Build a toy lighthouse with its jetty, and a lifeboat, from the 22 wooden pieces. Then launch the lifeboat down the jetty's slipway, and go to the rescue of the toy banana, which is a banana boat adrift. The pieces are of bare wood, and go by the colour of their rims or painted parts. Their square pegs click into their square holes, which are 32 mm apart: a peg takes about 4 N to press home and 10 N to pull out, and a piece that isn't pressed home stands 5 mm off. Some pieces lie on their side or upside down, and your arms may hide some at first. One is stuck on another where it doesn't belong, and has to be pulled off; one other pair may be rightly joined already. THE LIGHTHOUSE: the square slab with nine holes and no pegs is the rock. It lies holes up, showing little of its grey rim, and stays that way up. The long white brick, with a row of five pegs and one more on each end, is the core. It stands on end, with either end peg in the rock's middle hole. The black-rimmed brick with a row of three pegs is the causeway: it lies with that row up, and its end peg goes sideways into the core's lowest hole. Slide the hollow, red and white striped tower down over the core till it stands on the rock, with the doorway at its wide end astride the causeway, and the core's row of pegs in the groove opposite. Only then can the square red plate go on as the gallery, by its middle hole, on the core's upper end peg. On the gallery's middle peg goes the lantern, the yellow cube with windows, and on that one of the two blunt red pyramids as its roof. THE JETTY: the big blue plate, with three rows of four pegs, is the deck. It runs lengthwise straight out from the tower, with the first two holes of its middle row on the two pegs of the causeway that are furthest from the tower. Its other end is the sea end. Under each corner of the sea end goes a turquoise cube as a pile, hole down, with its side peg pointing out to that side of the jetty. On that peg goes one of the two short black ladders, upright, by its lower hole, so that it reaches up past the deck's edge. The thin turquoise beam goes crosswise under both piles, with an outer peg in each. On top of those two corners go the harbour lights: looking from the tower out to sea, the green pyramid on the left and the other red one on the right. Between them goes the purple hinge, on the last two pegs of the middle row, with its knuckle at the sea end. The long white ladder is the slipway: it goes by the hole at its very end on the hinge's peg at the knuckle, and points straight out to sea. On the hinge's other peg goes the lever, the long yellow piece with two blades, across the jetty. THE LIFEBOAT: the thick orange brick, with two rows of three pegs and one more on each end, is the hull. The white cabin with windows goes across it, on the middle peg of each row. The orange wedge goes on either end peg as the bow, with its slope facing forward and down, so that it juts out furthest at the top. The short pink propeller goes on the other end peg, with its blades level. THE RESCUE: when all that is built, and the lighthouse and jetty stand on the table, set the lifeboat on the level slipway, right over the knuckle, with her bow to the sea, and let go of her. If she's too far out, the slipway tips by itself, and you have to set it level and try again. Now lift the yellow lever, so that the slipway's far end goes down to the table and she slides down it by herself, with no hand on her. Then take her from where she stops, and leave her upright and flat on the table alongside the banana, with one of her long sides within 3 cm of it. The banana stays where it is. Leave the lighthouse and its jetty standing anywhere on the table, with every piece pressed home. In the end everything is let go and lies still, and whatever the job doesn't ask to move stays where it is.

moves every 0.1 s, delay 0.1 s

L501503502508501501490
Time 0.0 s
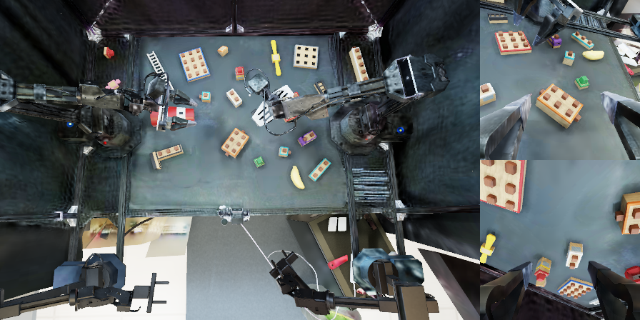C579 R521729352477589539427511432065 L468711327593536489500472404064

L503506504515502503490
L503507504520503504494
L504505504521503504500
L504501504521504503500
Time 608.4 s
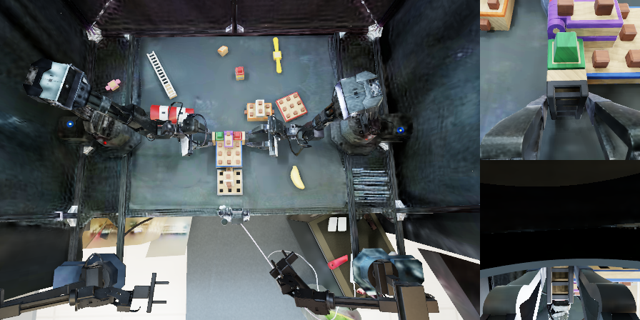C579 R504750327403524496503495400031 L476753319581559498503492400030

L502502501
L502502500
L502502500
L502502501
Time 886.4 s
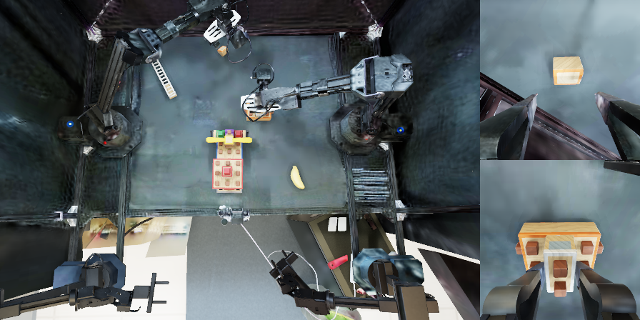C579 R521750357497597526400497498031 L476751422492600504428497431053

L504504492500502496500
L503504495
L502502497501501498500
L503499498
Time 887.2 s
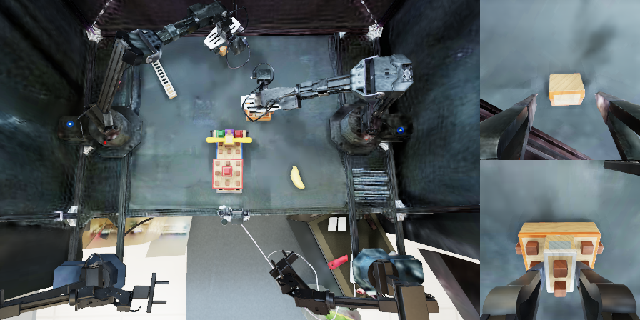C579 R521750357497597526400497498031 L477759421495600504427499432053

L501502498
L501503498
L501502497
L502499497
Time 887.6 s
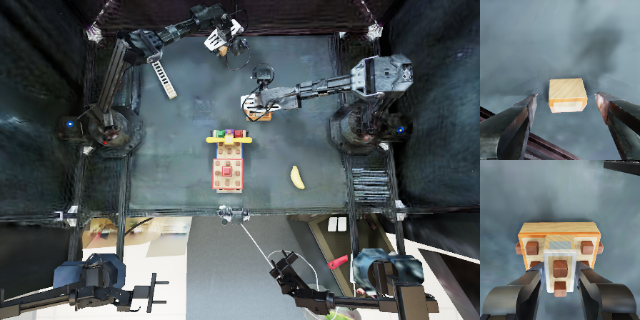C579 R521750357497597526400497498031 L477762421495600504427499432053

L502496497
L502496497501500499466
L502495497501500500466
L502495497500500500479
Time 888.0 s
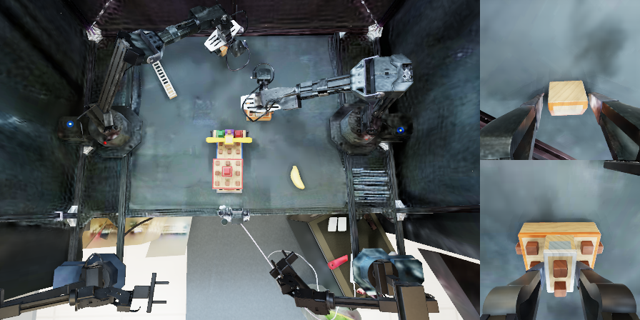C579 R521750357497597526400497498031 L477762421494600504427499432030

L502494497500500499490
L502494497500500499490
L502493498501500499490
L503494497
L503494497
L502494498
L502494497
L503494497
L502493497
L503494497
L503493497
L502493498
L502494498
L502494497
L502493498
L502495497
L502494498
L502494498
L503494497
L502493498
L502493497
L502494497
L502493498
L502494498
L502493497
L503493497
L502494498
L502493498
L502494497
L501494497
L502494498
L502495497
L502493498
R498486500500500501490 L502493498
R497471499500499502490 L503493497
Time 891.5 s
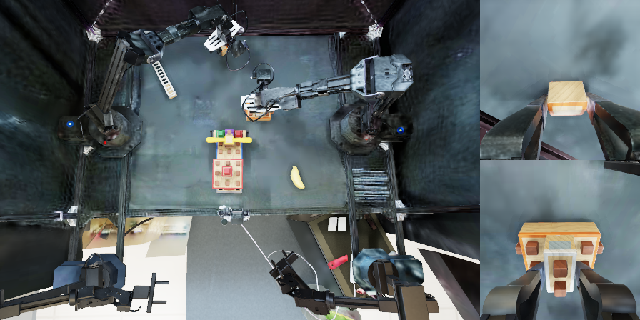C579 R521750357497597526400497498031 L477762421494600504427499432030

R500468497502492500490 L502493498
R504474495505486497490 L502493498
R505484494507482495490 L502494497
R506491494508481494490 L503494497
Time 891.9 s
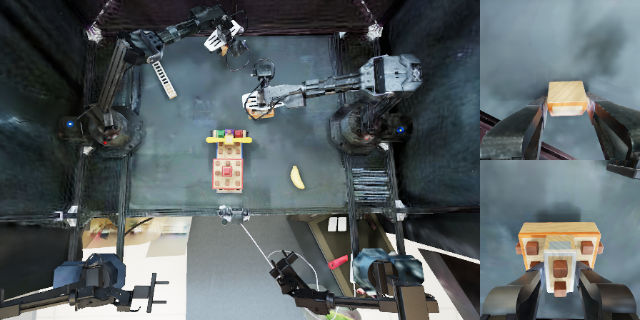C579 R522741356496595529401501485031 L477762421494600504427499432030

R507496496509481493490 L501494497
R509496498509481493490 L501494497
R508497498509481493490 L502494497
R508497498509481492490 L502494497
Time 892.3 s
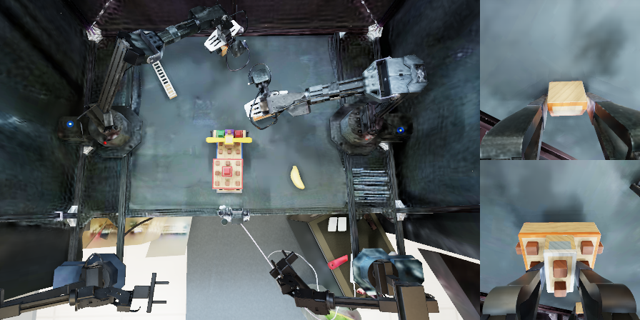C579 R524739355495592538408510463031 L477762421494600504427499432030

R508497498509482492490 L502493497
R508498498509481492490 L502494498
R507496498509481493490 L503478499
R506496498509481493490 L504464499502500497490
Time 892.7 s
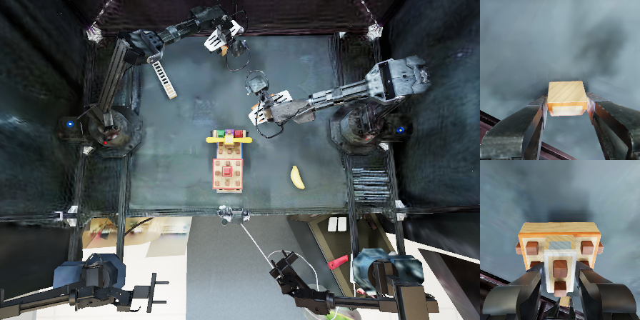C579 R526738355494588546419523445031 L476762421494600504427498432030

R504497499507488495490 L505466499502500497490
R503497499506489496490 L513462490504499495490
R504497499507488494490 L520458480505499493490
R504497499506488495490 L522457478506500493490
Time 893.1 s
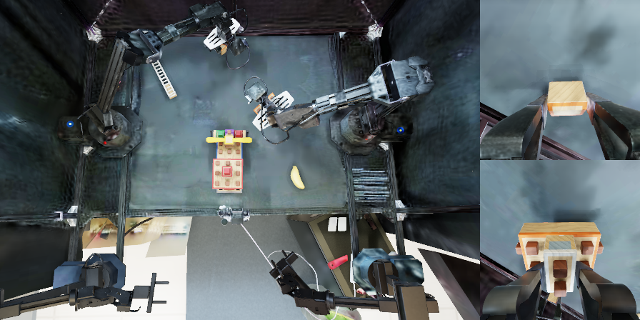C579 R526737355491585552430532436031 L478756419495600505428499431030

R503496499507489495490 L524463471506501493490
R503497499507488495490 L523466468506500493490
R502496499507488495490 L522468469505500492490
R504497499507488494490 L523466468505500491490
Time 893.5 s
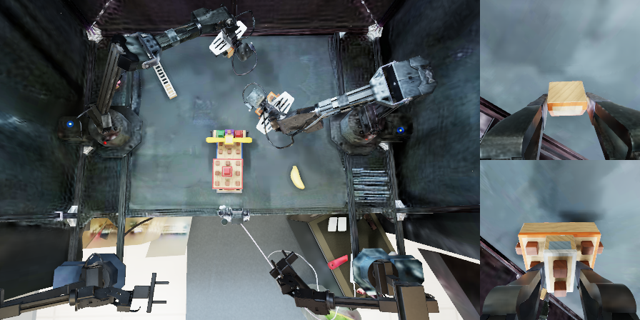C579 R527736354488582557442540429031 L486750410500600510427507432030

R503496499507488494490 L521467466505500491490
R503497499507488495490 L520468466505500491490
R502496499507488495490 L519468464504500490490
R502497499508488494490 L518468462504501490490
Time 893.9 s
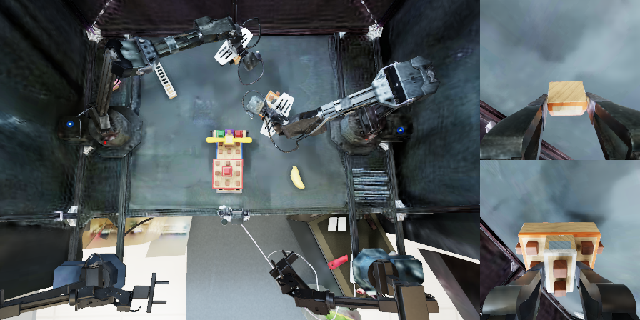C579 R527735353485578561455549425031 L492746400506599514428514432030

R501497498508488495490 L517470465504501490490
R502498498508488495490 L515469463503501490490
R501498497508487494490 L513471461502500490490
R501498498507488494490 L512470463502500489490
